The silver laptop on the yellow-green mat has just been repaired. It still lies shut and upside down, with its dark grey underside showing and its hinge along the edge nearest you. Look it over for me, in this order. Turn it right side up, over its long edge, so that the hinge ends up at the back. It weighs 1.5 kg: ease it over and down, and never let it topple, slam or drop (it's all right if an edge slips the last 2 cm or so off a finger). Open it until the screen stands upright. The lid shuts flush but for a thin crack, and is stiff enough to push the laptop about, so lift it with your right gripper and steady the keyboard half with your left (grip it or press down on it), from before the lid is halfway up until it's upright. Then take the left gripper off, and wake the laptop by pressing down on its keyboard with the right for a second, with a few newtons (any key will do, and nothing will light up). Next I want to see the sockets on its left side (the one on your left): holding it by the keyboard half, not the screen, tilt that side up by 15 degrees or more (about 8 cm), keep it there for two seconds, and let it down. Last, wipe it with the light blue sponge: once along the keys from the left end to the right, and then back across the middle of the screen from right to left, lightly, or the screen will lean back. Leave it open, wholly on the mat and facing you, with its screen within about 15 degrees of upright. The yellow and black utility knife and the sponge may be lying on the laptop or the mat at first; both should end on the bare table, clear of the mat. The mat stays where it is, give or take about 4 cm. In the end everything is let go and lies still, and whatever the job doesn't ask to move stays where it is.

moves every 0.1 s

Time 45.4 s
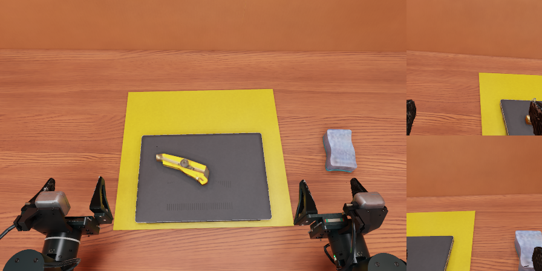C562 R557639301492508599599508507096 L437640302500508600600493501097

L503501501499498499500
L506503503497497498500
L510505506494492496500
L510504507493486494500
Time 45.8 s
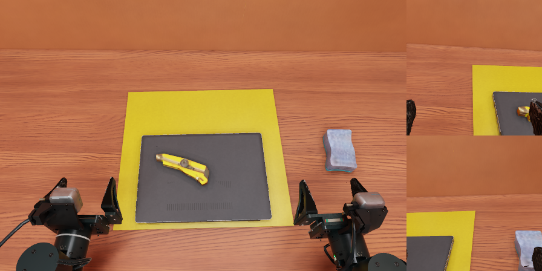C562 R557639301492508599599508507096 L443645303503516599600493498097

L510504509491479492500
L507498511491472490500
L507497513491469488494
L508494514494467486494
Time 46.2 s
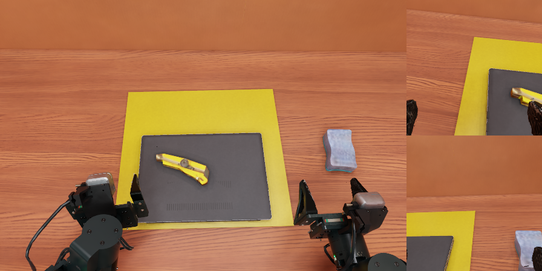C562 R557639301492508599599508507096 L452652306487537592599495515093

L512492515496468484491
L517492516498469483494
L522491518500471481492
L527494519501472480494
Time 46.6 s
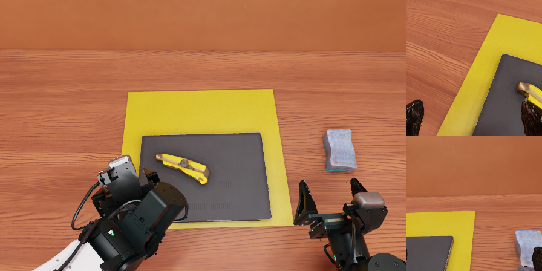C562 R557639301492508599599508507096 L457656309465554577591499542082

L531497519500473479493
L534499520500473479500
L536502520499474479500
L538506519497475480500
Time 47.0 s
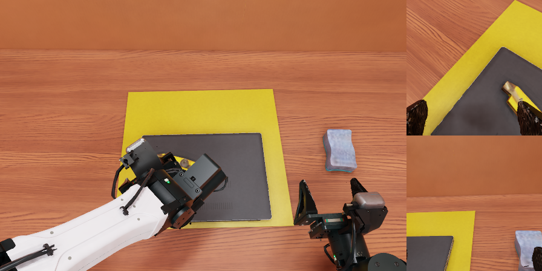C562 R557639301492508599599508507096 L466658314453565560577496564077

L539509517495476480500
L539512516494477481500
L538513516492477482500
L536514514491478484500
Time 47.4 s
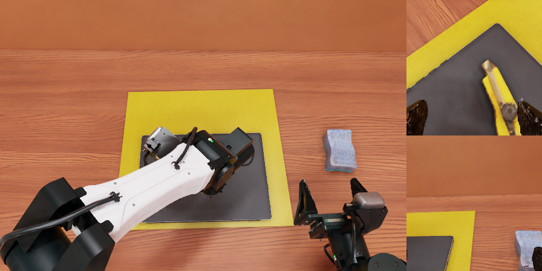C562 R557639301492508599599508507096 L478661318451577541561497579077

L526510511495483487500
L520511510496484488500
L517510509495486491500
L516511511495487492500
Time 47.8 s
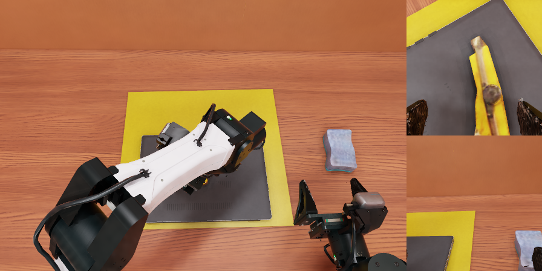C562 R557639301492508599599508507096 L485665320453584527549499587077

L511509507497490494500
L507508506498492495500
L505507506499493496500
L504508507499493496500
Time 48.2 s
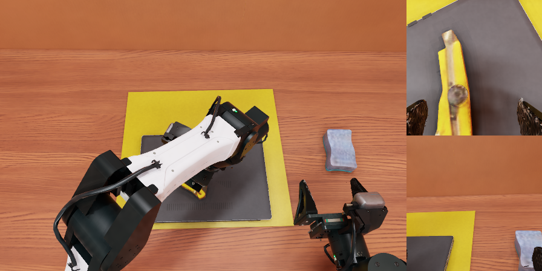C562 R557639301492508599599508507096 L488668321455587521544501590077

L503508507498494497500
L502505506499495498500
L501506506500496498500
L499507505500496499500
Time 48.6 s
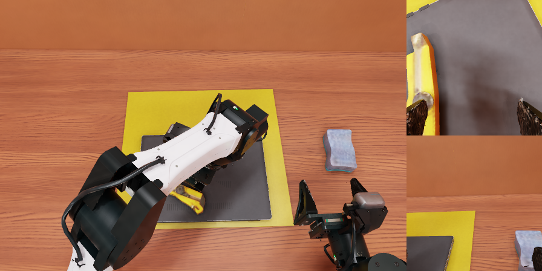C562 R557639301492508599599508507096 L489670321456588518541502591077

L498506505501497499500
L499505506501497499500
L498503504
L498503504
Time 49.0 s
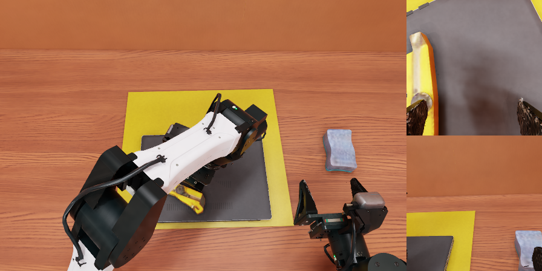C562 R557639301492508599599508507096 L488671322456588517540503591077

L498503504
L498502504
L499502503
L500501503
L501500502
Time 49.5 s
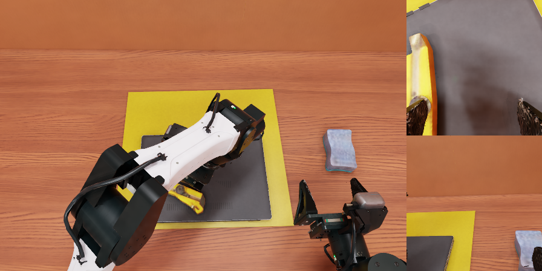C562 R557639301492508599599508507096 L488672322455588516539503592077

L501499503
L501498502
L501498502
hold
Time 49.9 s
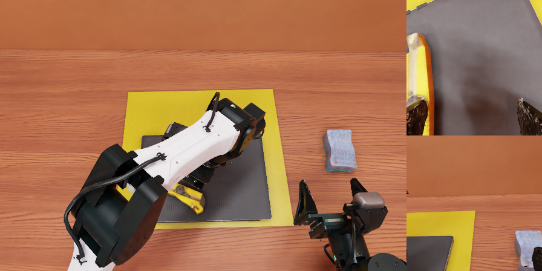C562 R557639301492508599599508507096 L488671323456588517538502592077

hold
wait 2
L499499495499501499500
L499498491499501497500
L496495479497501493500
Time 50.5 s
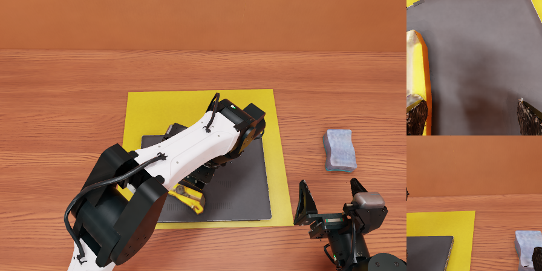C562 R557639301492508599599508507096 L488673322457589516538502592077

L494490469495502490500
L497483475497502491500
L499483478498503490500
L498490478497503491500
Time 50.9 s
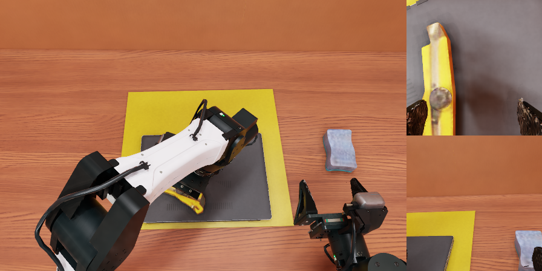C562 R557639301492508599599508507096 L487671316464593513538501592077

L496493475496504492500
L497492479497504492500
L497493482497503493500
L497494484497503494500
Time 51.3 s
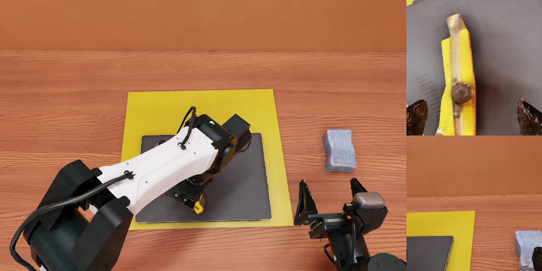C562 R557639301492508599599508507096 L486672310471595511540502592077

L497496485498503495500
L496496487498503495500
L496496490499502496500
L496498492500502497500
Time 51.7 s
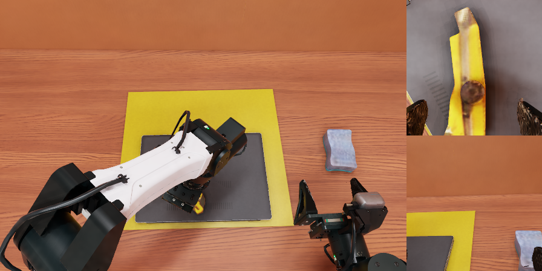C562 R557639301492508599599508507096 L485673308474596509540502592077

L497497493
L497495493
L498493495
L498493495
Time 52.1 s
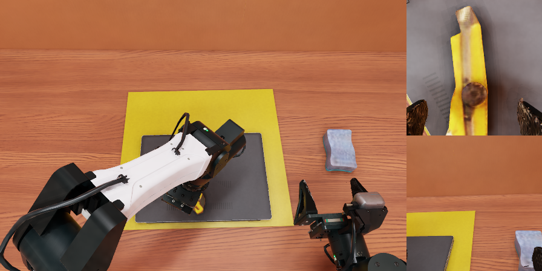C562 R557639301492508599599508507096 L485674308474596509540503591077

L498493495
L499493496
L499496497
L499499498
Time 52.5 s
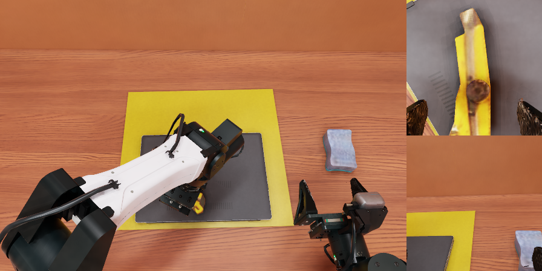C562 R557639301492508599599508507096 L485672307476596510542501591077

hold
hold
hold
L499503500
L499506501
